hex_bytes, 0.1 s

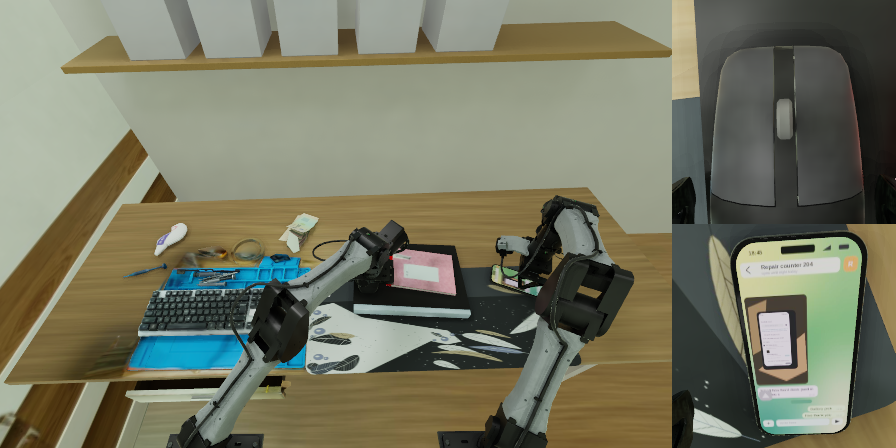R 517 741 461, 0 100 -1, 44 1 90, 97. L 74 751 461, 1 95 33, 100 2 -8, 83. Camera 806, -2 75 66, 100 2 0

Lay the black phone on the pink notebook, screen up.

7FA80785C80080080000082E7ED7727DF83B7F3246
